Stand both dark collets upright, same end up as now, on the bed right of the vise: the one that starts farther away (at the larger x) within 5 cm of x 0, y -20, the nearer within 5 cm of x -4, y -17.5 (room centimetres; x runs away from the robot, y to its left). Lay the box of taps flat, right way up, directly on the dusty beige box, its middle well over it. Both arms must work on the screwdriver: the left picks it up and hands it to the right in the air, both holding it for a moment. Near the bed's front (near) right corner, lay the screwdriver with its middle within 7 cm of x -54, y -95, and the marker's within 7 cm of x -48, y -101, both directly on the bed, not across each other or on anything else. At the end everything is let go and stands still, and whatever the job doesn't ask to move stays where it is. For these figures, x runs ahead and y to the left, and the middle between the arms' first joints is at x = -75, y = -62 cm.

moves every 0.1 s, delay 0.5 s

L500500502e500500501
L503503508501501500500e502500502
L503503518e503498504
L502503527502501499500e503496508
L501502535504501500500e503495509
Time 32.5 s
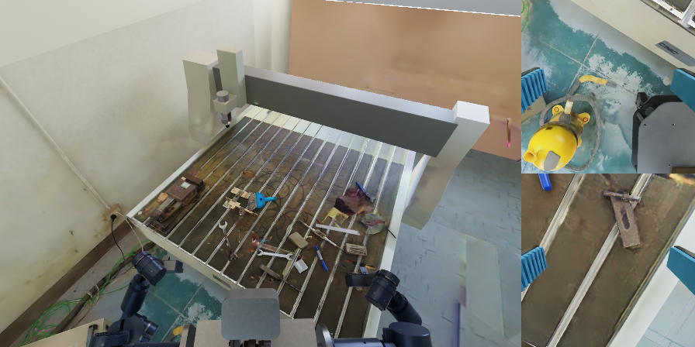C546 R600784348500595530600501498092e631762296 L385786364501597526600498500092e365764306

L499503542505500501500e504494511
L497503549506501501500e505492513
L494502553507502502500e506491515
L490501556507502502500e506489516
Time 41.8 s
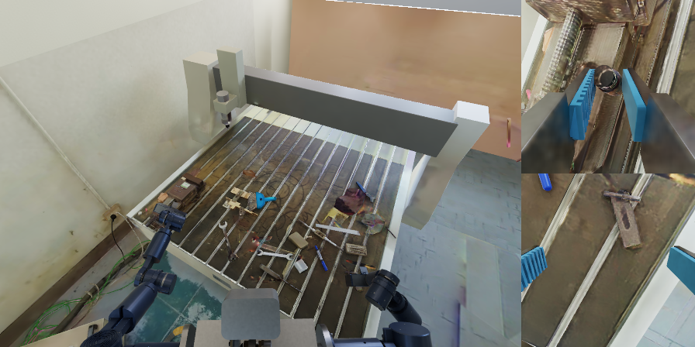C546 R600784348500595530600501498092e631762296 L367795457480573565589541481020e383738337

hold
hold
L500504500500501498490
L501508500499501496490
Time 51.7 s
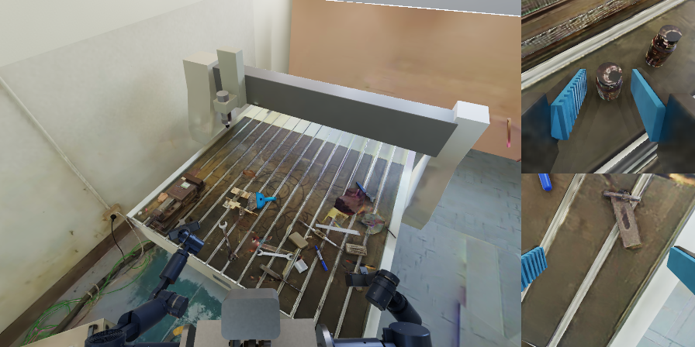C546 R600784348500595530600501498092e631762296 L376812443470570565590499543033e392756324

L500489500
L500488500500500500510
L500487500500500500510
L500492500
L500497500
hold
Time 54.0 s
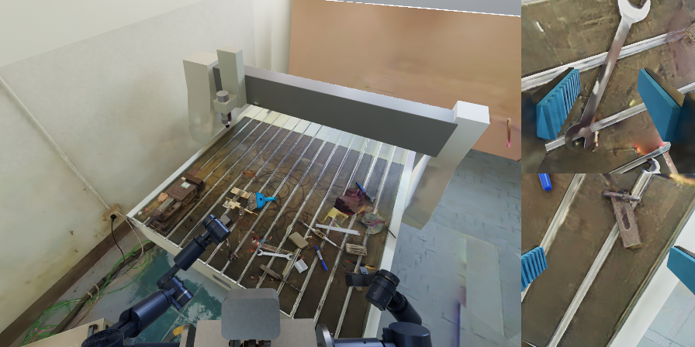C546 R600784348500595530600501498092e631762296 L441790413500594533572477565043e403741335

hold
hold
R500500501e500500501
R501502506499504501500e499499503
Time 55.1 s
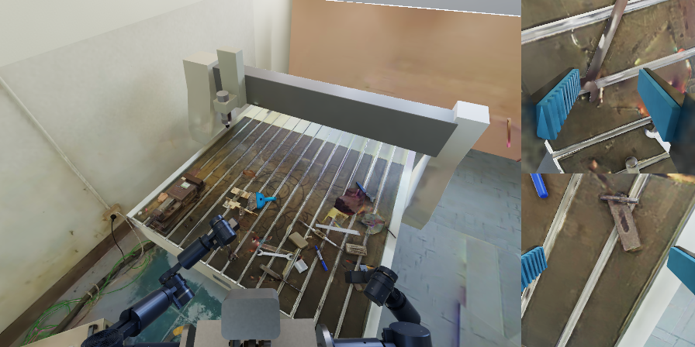C546 R600785351500596528600502491092e631761298 L448787404500597526572482567043e405738337

R511509535496524507500e495491520
R512510535496525507500e495490520
R513510534496526508500e494489520
R513510532496526508500e494488520
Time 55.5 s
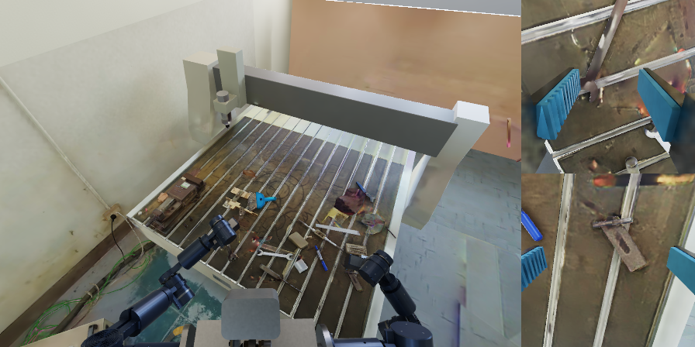C546 R603789364501597524593508464092e629759304 L448787404500597526572482567043e405738337

R512510530495526508500e494487521
R511510527495525508500e494486520
R510510524495524507500e495486519
R510510521494524507500e495485518
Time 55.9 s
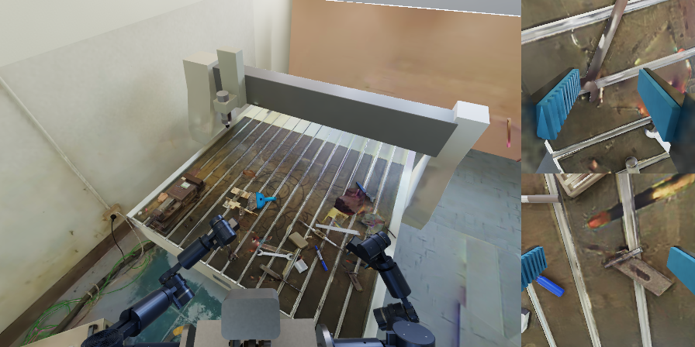C546 R608793379498598517571514431092e627755312 L448787404500597526572482567043e405738337

R508509518495522507500e495486516
R507509515495520506500e495487514
R505508512495518505500e496487513
R503507509496516505500e496488511
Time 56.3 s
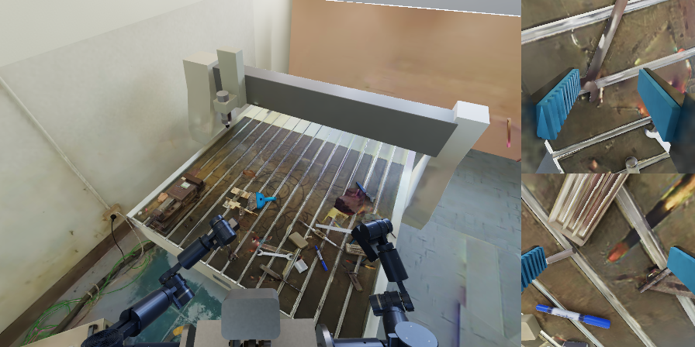C546 R614799392491599511531513406092e624749321 L448787404500597526572482567043e405738337

R502506507496514504500e497490509
R501505505496511503500e497491508
R501503504498507502500e498494505
R501502502499504501500e499497502
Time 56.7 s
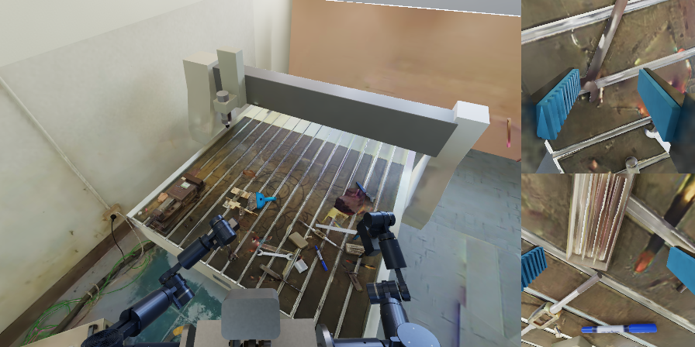C546 R617803398486599507502507400092e622744327 L448787404500597526572482567043e405738337

Re500499501
hold
hold
hold
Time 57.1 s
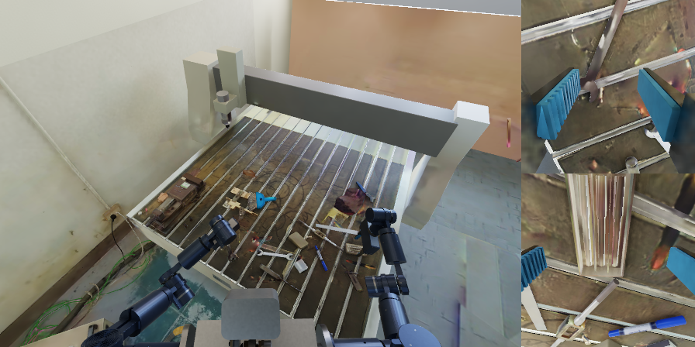C546 R618805401481598504481500402092e621740331 L448787404500597526572482567043e405738337

hold
R501505502500499500479
R503511503500498500479
R503508502500499500493
R501508501
R500512500
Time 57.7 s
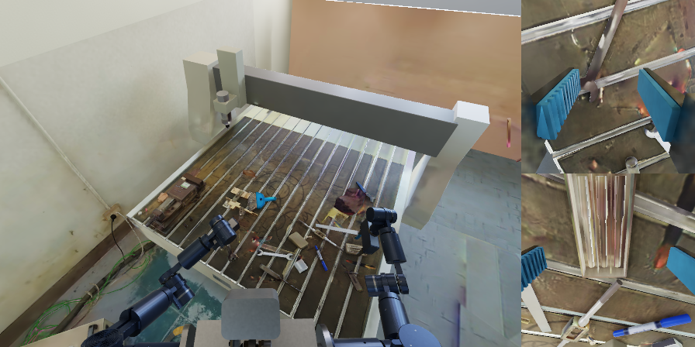C546 R618806401481598504480500402092e620739331 L448787404500597526572482567043e405738337

R500514500
R500511500
R499507500
R500506500
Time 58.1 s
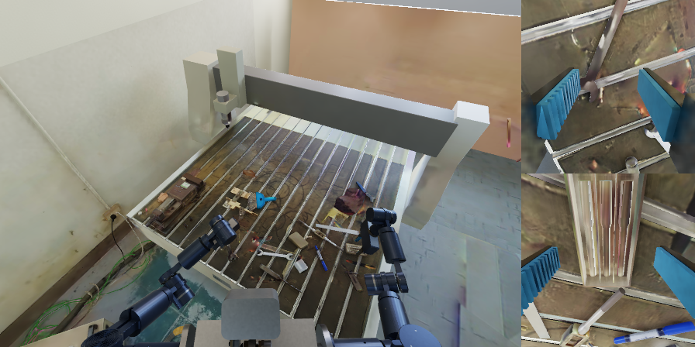C546 R619809402480598504481500402071e620739332 L448787404500597526572482567043e405738337

R500504500
R500502500
R500502500500500500460
R500501500500500500460
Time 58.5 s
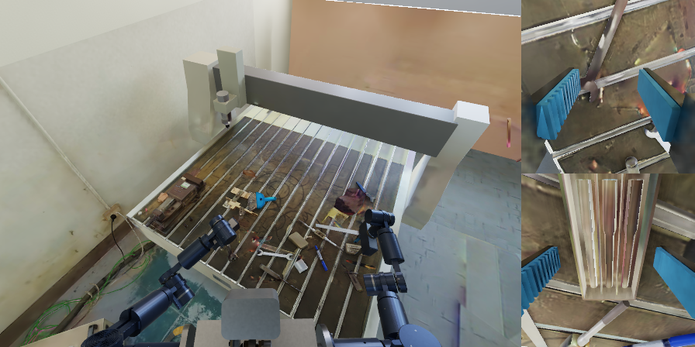C546 R619814402480598504481500402071e619739332 L448787404500597526572482567043e405738337

R500500500500500500460
R500500499500500500460
R500500500500500500460
R500500500500500500460
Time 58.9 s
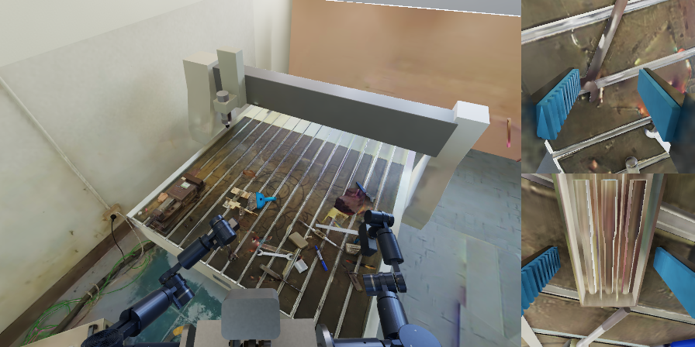C546 R619815402480598504481500402053e619739332 L448787404500597526572482567043e405738337

R500494500
R500488500
R500486500
R500486500
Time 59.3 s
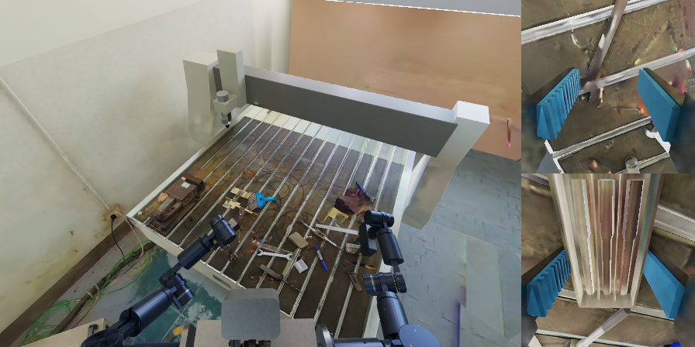C546 R619815402480598504481500402051e619739332 L448787404500597526572482567043e405738337

R500487500
R500486500
R500486500
R500487500
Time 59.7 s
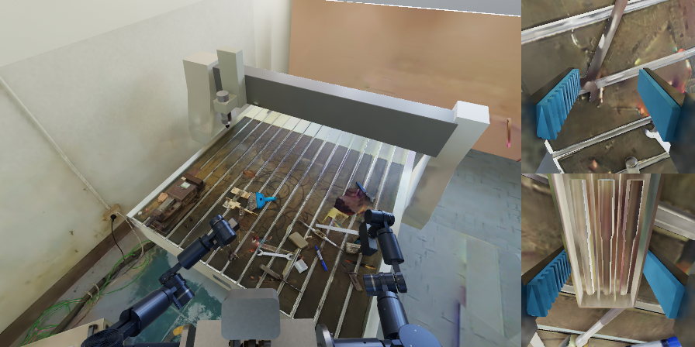C546 R619812402480598504481500402051e619739332 L448787404500597526572482567043e405738337

R500493500
hold
hold
hold
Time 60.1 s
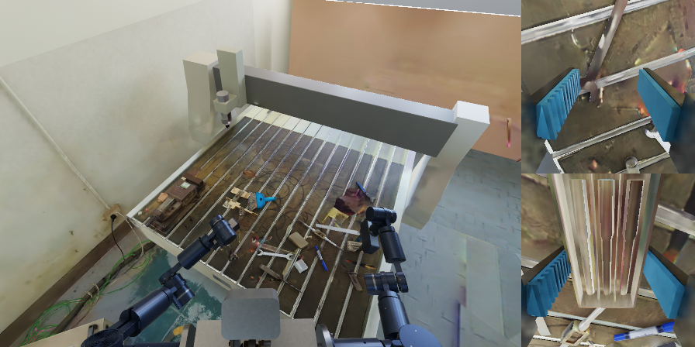C546 R619806402480598503481500402051e620738332 L448787404500597526572482567043e405738337

R498500501e499500501
R493501503500502500490e496499502
R486501506499504499490e493499503
R479501509499506499490e490498506
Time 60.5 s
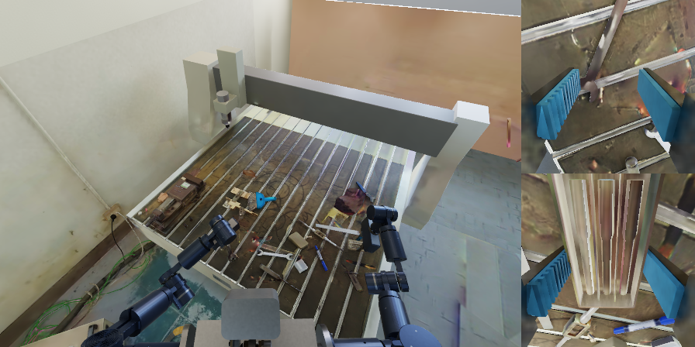C546 R619804402481598504481500402051e620737333 L448787404500597526572482567043e405738337

R472501512500507499490e487498506
R466502513499508499490e484497507
R461502514499510499490e481496508
R457501514500511499490e479497507
R454501513500511499490e478497507
R452501512500511499490e476495507
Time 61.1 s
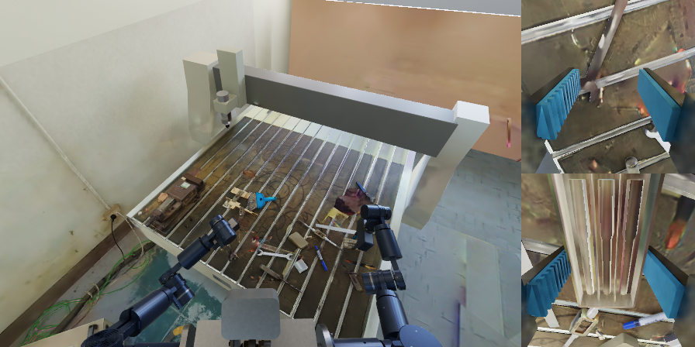C546 R612804405482598504473499404051e617737334 L448787404500597526572482567043e405738337

R450501511501511499490e475495507
R449501509501512500490e475495506
R450500507501512500490e475494505
R451499506501511500490e475494504
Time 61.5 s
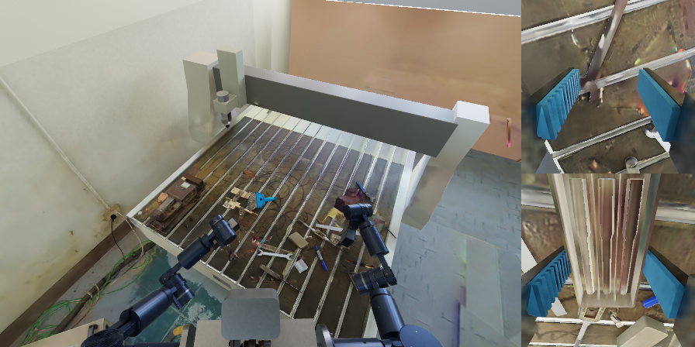C546 R592805411485599506455499411051e607735338 L448787404500597526572482567043e405738337

R454499504501511501490e476494503
R458499502501510501490e479495502
R462499501501508501490e481496501
R467499501501507501490e483497500
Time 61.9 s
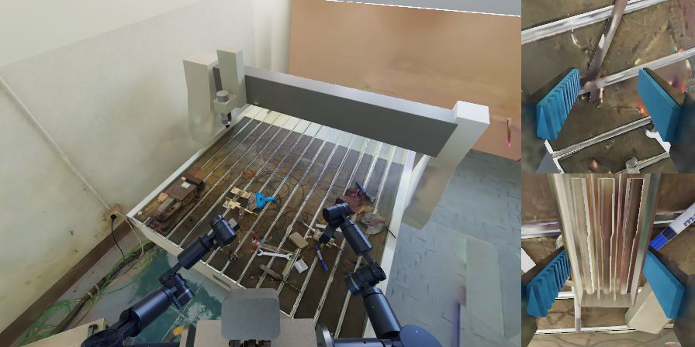C546 R573806415487599510440500420051e598734340 L448787404500597526572482567043e405738337

R474499500501506501490e487498500
R481499499501505501490e492499500
R489500499e496499500
R496500500e498499500
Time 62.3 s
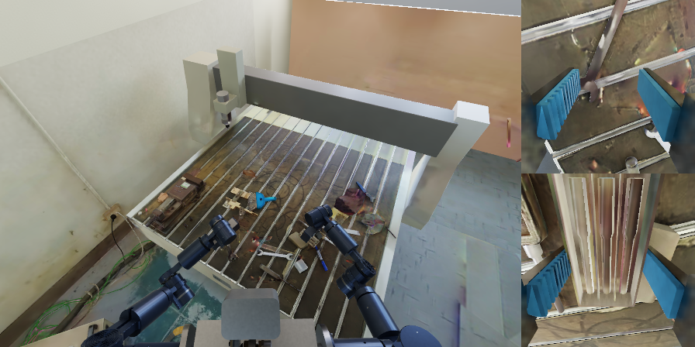C546 R551805416487598513426500433051e588731341 L448787404500597526572482567043e405738337

hold
hold
hold
hold
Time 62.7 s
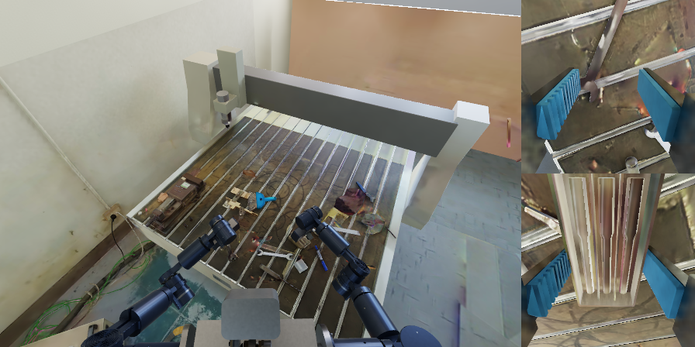C546 R544805416487598515421500438051e583730341 L448787404500597526572482567043e405738337

R500504500
R501508500
R500507500
R499506500
R500506500
R500506500
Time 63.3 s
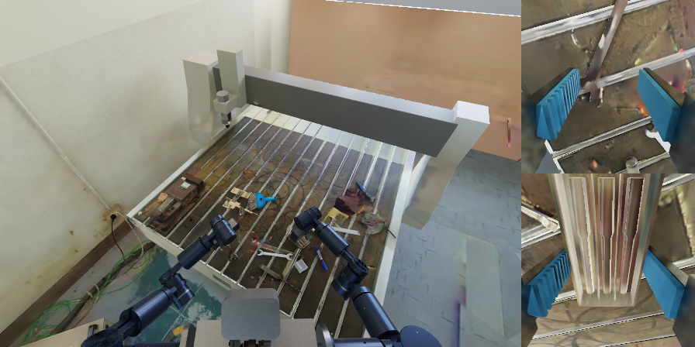C546 R543805416487598515421500438051e583730341 L448787404500597526572482567043e405738337

R500504500
R499503500
R500502500500500500515
R500500500500500500515
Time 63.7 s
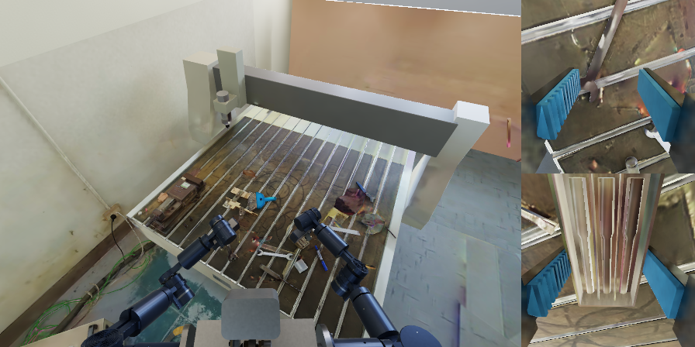C546 R543808416487598516421500438051e582731341 L448787404500597526572482567043e405738337

R500500500500500500509
hold
hold
hold
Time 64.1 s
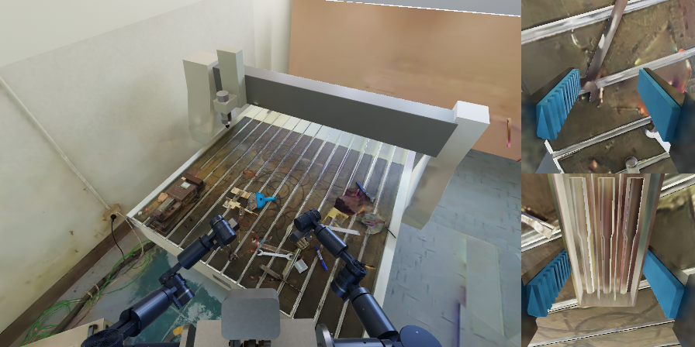C546 R543810416487598516421500438055e581731340 L448787404500597526572482567043e405738337

R500494500
R500488500
R500486500
R500486500
R500487500e500501500
R501492500e498502499
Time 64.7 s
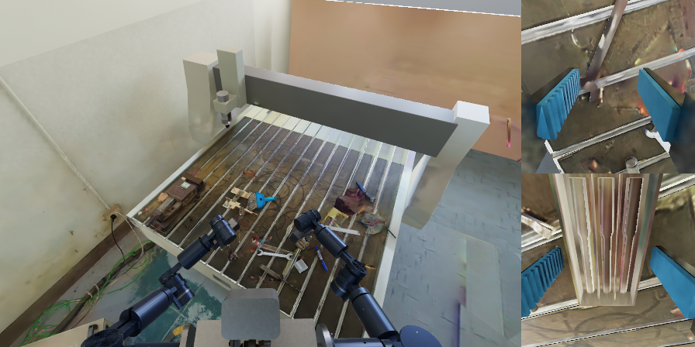C546 R543809416487598516421500438066e581731340 L448787404500597526572482567043e405738337

hold
hold
hold
hold
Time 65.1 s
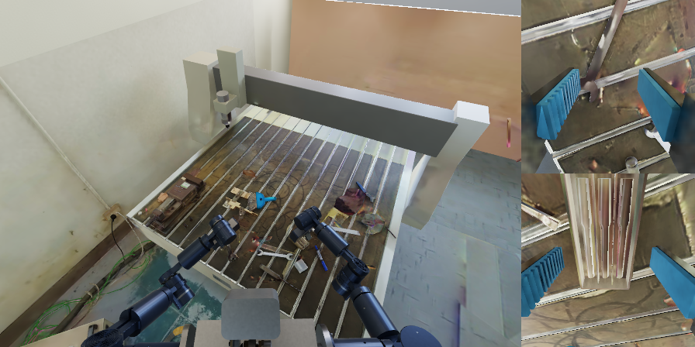C546 R543804416488598515421500438066e583730341 L448787404500597526572482567043e405738337

R501501499500501500500e502502499
R506502494499504500500e508506498
R513504488497507500500e516511496
R520505483497509500500e523515494
R525505477497511500500e530519490
R530507472496513499500e532520488
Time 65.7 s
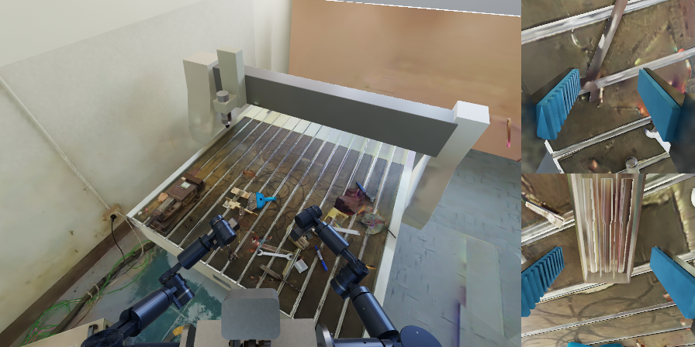C546 R542802416487598516421500438066e584731341 L448787404500597526572482567043e405738337

R533506470496513498500e532519486
R533504469497513498500e532517484
R531503469498512497500e530515483
R528502472498510497500e526511485
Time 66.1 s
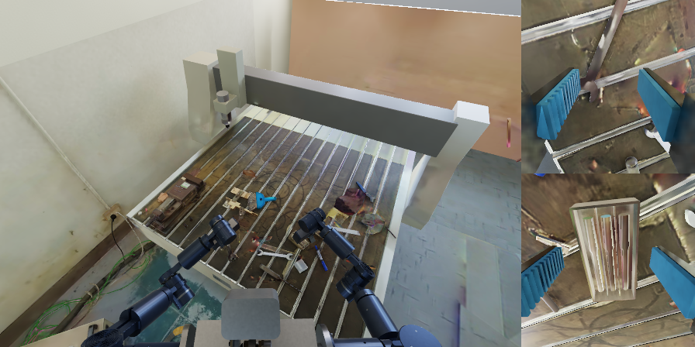C546 R550804408489599513413497450066e592737338 L448787404500597526572482567043e405738337

R522501479499507498500e519508488
R514501488500504498500e511505492
R506501495e504501497
hold
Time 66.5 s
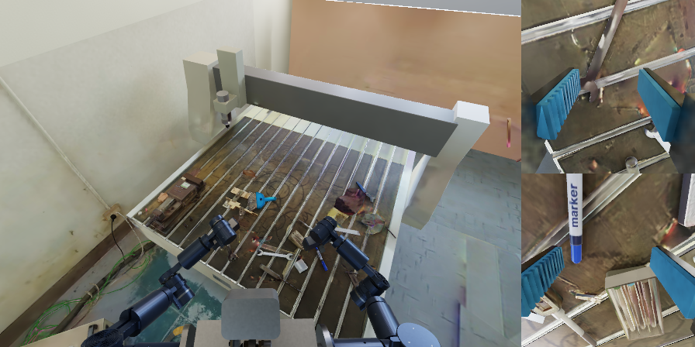C546 R562805397494599510406497467066e604744333 L448787404500597526572482567043e405738337

hold
hold
hold
R500503501500500500463
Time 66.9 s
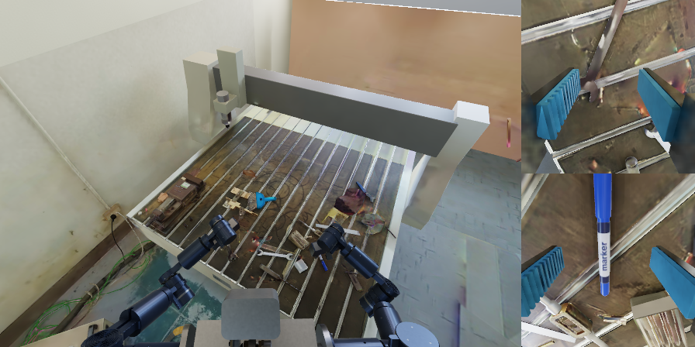C546 R570806390498599510403500476066e611747328 L448787404500597526572482567043e405738337

R501506501500499500463
R501507501500499500481
R501507501
R501510501
R500513500
